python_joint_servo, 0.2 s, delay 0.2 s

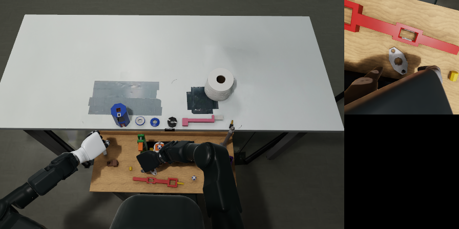R joints -88 -4 131 29 -43 -12 -32, 375 77 -37, -4 -1 -100, -25 97 0, 54, tips -16 76 196, -9 142 188, -19 101 133, -40 110 125, -61 122 120. L joints -41 73 -54 -17 61 -7 -10, 427 302 87, 15 9 -99, 52 -85 0, 72, tips 62 70 158, 54 173 156, 50 112 118, 72 114 107, 94 120 97. Camera 77 -37 1145, 44 2 -90, 5 -100 0
right.servo_j([-1.528, -0.075, 2.285, 0.514, -0.746, -0.207, -0.550])
right.gripper.move(0.054)
right.move_thumb(-0.016, 0.076, 0.196)
right.move_index(-0.009, 0.142, 0.188)
right.move_middle(-0.019, 0.101, 0.133)
right.move_ring(-0.040, 0.110, 0.125)
right.move_little(-0.061, 0.122, 0.120)
left.servo_j([-0.711, 1.270, -0.938, -0.291, 1.070, -0.116, -0.177])
left.gripper.move(0.072)
left.move_thumb(0.062, 0.070, 0.158)
left.move_index(0.054, 0.173, 0.156)
left.move_middle(0.050, 0.112, 0.118)
left.move_ring(0.072, 0.114, 0.107)
left.move_little(0.094, 0.120, 0.097)

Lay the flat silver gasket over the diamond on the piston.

right.servo_j([-1.484, -0.121, 2.244, 0.325, -0.648, 0.023, -0.303])
right.gripper.move(0.060)
right.move_index(-0.009, 0.141, 0.188)
left.gripper.move(0.075)
left.move_index(0.054, 0.172, 0.156)
